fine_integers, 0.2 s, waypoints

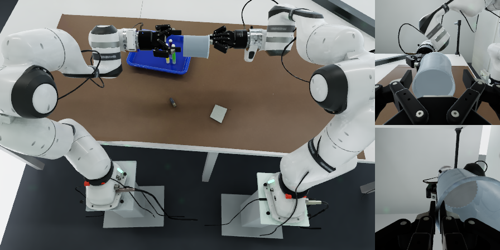R 484 -10 309, -7 100 1, -100 -7 0, 8. L 431 88 344, 5 -100 1, -100 -5 0, 88. Camera -293 27 1073, 44 2 -90, 6 -100 1
48426,-963,30896,-12556,11713,12605,762,43117,8789,34394,12425,-11767,12501,8751

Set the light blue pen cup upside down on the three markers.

48458,-974,30867,-12554,11724,12597,3,43777,6864,33237,12406,-12032,12246,8748
